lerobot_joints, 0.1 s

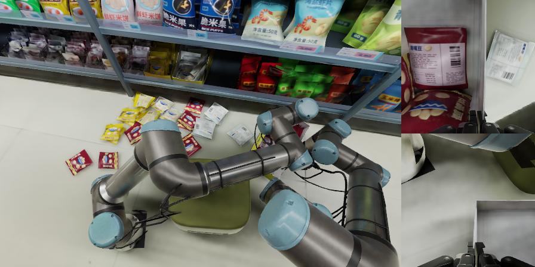R joints 48 -114 142 -95 -80 -11, 241 -362 87, -16 39 -91, 57 79 23, 4. L joints 16 -46 55 -103 -71 -36, 429 -322 154, 33 4 -94, 57 79 23, 4. Camera -39 23 1003, 46 0 -89, -4 -100 -2
{"right_j1.pos": 47.7, "right_j2.pos": -113.9, "right_j3.pos": 142.0, "right_j4.pos": -95.3, "right_j5.pos": -80.1, "right_j6.pos": -10.8, "right_grip.pos": 5, "left_j1.pos": 16.0, "left_j2.pos": -45.5, "left_j3.pos": 54.9, "left_j4.pos": -102.5, "left_j5.pos": -71.1, "left_j6.pos": -35.9, "left_grip.pos": 5}

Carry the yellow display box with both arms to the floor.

{"right_j1.pos": 47.0, "right_j2.pos": -111.6, "right_j3.pos": 141.3, "right_j4.pos": -96.9, "right_j5.pos": -80.3, "right_j6.pos": -11.4, "right_grip.pos": 4, "left_j1.pos": 16.3, "left_j2.pos": -43.3, "left_j3.pos": 51.4, "left_j4.pos": -101.3, "left_j5.pos": -71.1, "left_j6.pos": -35.6, "left_grip.pos": 2}
